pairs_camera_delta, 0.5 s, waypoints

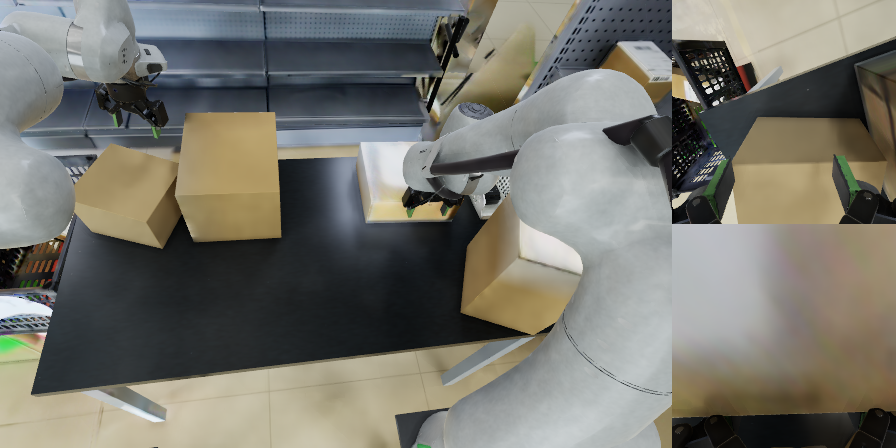R 238 -29 1015, -9 55 83, 99 -4 13, 88. L -482 -231 933, -20 53 83, 96 28 6, 88. Camera 862, 10 -55 -83

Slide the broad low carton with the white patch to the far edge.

R: position x=+1 y=-17 z=+11 rotation rx=-0.2 ry=-1.0 rz=-1.6 | L: position x=+0 y=+0 z=+0
